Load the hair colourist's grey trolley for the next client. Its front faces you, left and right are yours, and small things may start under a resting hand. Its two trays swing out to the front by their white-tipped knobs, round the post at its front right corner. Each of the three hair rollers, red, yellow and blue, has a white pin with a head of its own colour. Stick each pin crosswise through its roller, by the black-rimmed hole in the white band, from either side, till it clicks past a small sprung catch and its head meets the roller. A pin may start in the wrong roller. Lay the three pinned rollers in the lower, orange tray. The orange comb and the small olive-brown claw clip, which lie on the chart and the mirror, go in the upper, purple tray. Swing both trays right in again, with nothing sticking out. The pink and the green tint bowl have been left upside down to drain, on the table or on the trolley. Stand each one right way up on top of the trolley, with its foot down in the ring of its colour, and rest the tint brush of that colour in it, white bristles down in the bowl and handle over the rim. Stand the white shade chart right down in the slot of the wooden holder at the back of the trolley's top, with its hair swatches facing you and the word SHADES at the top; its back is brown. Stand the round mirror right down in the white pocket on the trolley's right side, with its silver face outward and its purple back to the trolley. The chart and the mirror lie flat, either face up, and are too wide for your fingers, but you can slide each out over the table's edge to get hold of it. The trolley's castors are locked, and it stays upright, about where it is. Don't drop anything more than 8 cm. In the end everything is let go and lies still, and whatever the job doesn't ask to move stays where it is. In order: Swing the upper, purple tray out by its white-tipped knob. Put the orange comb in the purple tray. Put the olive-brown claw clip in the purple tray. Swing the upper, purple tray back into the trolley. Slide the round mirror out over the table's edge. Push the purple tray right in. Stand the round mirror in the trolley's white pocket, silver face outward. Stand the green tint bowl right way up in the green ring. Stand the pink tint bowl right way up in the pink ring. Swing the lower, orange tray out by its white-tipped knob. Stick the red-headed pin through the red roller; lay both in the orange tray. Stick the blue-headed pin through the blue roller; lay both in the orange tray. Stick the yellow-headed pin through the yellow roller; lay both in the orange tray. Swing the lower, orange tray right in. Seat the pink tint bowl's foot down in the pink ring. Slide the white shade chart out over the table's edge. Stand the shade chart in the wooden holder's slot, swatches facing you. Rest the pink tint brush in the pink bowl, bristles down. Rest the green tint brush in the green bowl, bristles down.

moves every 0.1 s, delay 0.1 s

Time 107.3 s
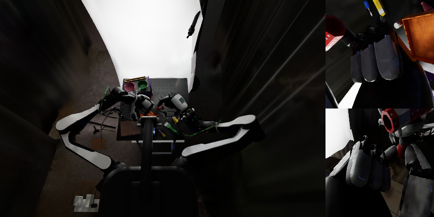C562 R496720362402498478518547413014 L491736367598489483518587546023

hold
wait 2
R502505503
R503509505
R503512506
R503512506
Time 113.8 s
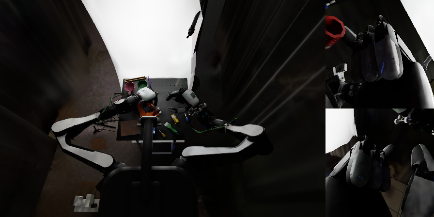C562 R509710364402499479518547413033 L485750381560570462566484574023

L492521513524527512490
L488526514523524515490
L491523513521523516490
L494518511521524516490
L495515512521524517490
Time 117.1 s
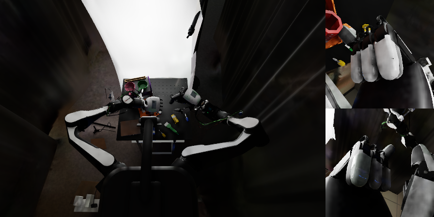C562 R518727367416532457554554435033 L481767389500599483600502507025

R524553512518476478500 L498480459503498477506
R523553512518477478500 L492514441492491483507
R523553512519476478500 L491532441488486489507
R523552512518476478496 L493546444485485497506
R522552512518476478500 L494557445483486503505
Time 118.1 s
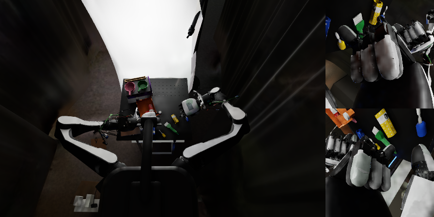C562 R543777378507595470596502527033 L480779364520595478596486525029

R502512502503495495500 L502499499
R498501500 L502499499
L501499499
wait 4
R499508498 L502508498
R498514496 L503515497
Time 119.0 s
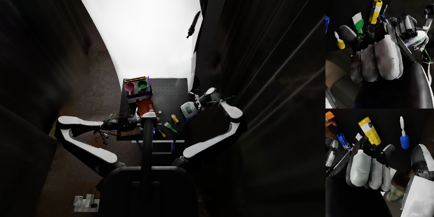C562 R543780379511596474595498531033 L481779364521596480596484525029

R497516495 L504518494
R496515495499501500500 L503517495
R495512496 L502513497
R496511496 L502510497
R496509497 L501510498499500499500
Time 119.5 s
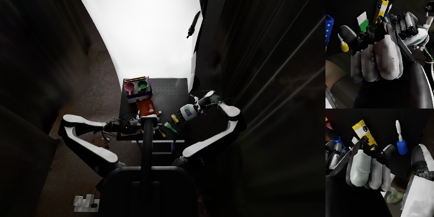C562 R543786377511596474595497530033 L483785362522595478596484524029

R496509497 L501510498
R497506498 L500507499
R498506498499500501492 L500505500
R498507499500500501492 L499504501
R498507499499499500470 L499504501500499501468
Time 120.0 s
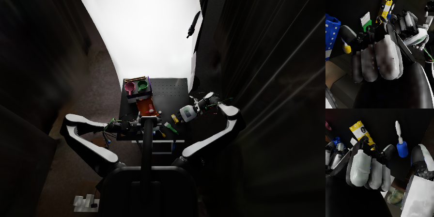C562 R542788377509596473596499529029 L484787361523595478595483524029

R499505499500499499473 L499503500500499501468
R500504500500500499486 L499502499499500500478
R500503500500500499490 L499501499499500500478
R501503500500500499490 L498502500500500501478
R500503500500500499490 L498502501
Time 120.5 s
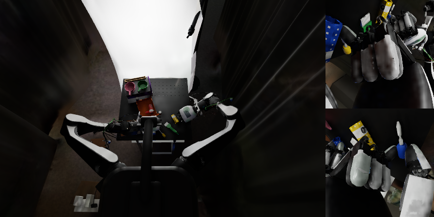C562 R542789376509596473595499530014 L484787361523595478595483525026

R500503500
R500503500
R500502500
R500502500
R500502500
R500502500
R500502500
R500502500
R501483497502499499490 L500486500
R503463493503497498490 L500473500
R508454477513490497490 L503459502497497503490
R513452464522483496490 L510448503496494504490
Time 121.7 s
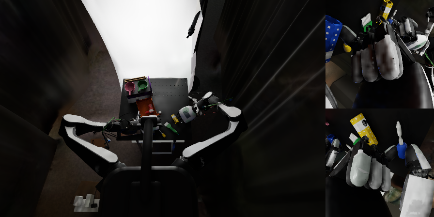C562 R541781374514597482593493536014 L482782361519595474595489527026

R510452454525480493490 L512450503493494506490
R503451458528480492490 L511458498489495507490
R487451467529480493490 L512455502483499513490
R477453471529480493490 L514449504476502517490
R466457480528479494490 L520444501468505519490
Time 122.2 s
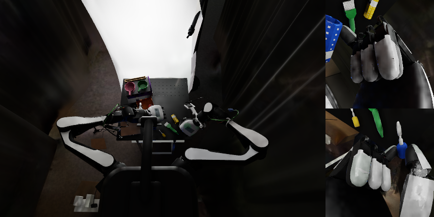C562 R538761356524591534571459558014 L486760363504587451593515534026

R459462484525480495490 L521444503466508522490
R453467491522481495490 L521448503464507521490
R450469495520482495490 L521452502463505520490
R455475500513487496490 L517471501477503512490
R462479503506492498490 L512487500491502504490
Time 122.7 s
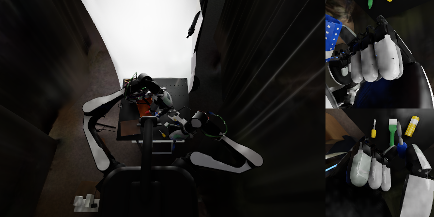C562 R517745353517571568553435554014 L492739365480546414584554509026

R476488501502494499490 L507496498
R489495499501495499490 L503498499
R499500498 L502498500
R502501498 L501498500
R502501498
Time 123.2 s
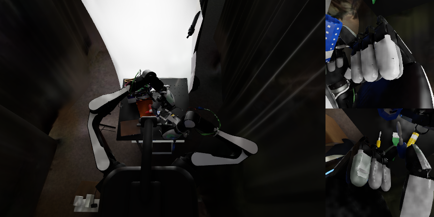C562 R511742353514569571551434555014 L493739364478544413584555506026

R503501498
R502501498
R501501499
hold
hold
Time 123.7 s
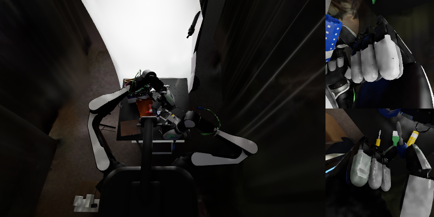C562 R512742353515570570550433556014 L493739364478544413584555506026

R498499500
R495498501500500501490
R492497501
R492496502
R492495502
R492495502
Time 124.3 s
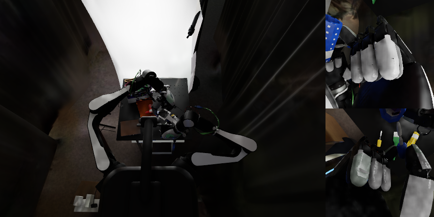C562 R510741353515570570550434556014 L493738364478544413584555506026

R491496502
R491496503
R494497502
R497498501
hold
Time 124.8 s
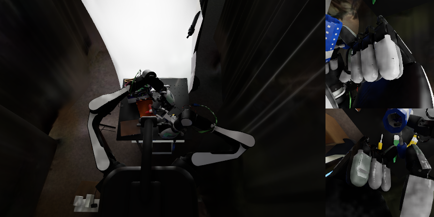C562 R507740354515570570550434556014 L493739364478544413584554506026

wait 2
R494497502
R488493503
R484491504
R482490505
R482489506
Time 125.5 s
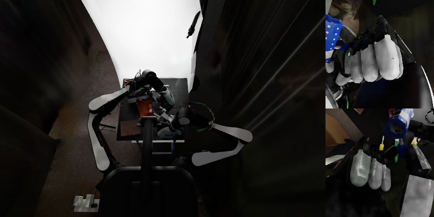C562 R504738355517571568550434556014 L493738365477544413583555506026

R481489506
R482490505
R483490505
R485491504502498502490
R487492504503498503490 L503500500
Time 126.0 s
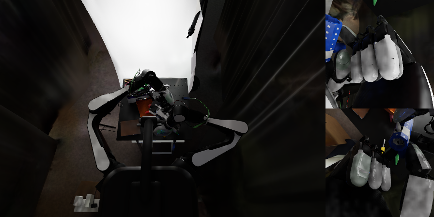C562 R500736356519571567549434557014 L492738365477544413583555506026

R489493503503498504490 L504500499
R492495502503498504490 L504501499
R494496501503498504490 L504501499
R497498501502499504490 L504500499
R499499501502499504490 L504500499
